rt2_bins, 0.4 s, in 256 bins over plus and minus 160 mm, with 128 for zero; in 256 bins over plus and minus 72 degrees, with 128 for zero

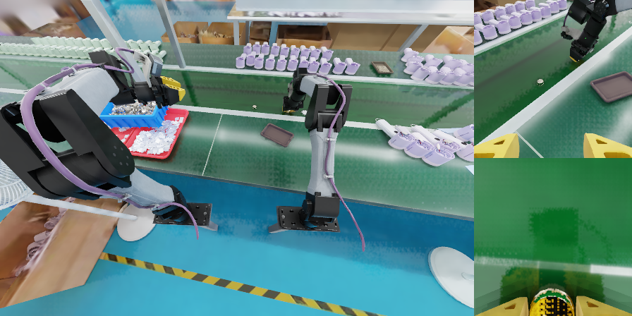R 592 -252 0, 38 -2 -93, -4 -100 0, 23. L 361 229 288, 56 -79 -25, -82 -57 -2, 33. Camera -77 4 573, 50 5 -86, 4 -100 -3

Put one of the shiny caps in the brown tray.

0 96 145 172 127 125 146 245 128 128 128 128 128 128 163
